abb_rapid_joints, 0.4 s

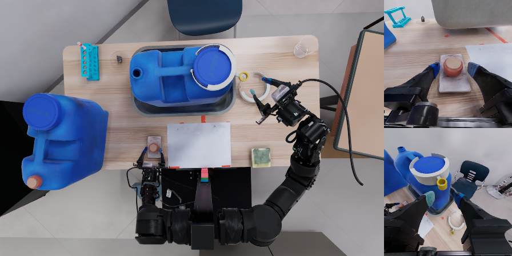R joints 50 44 -9 92 74 25 -70, 407 -164 442, 69 62 -37, 68 -74 1, 41. L joints 24 -16 -1 46 -5 -13 -53, 186 235 30, 96 -10 -26, -10 -99 0, 60. Camera 304 0 1214, -2 5 -100, -3 -100 -4
T_ROB_R: MoveAbsJ [49.9,44.4,-8.6,92.1,74.3,24.6,-70.4], vmax, fine, tool0;
T_ROB_R: g_MoveTo 41.2;
T_ROB_L: MoveAbsJ [23.6,-15.9,-1.3,46.2,-5.5,-13.3,-52.7], vmax, fine, tool0;
T_ROB_L: g_MoveTo 59.6;

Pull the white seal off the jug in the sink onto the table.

T_ROB_R: g_MoveTo 42.3;
T_ROB_L: MoveAbsJ [28.4,-16.3,-2.7,54.4,-6.8,-13.2,-49.1], vmax, fine, tool0;
T_ROB_L: g_MoveTo 60.0;
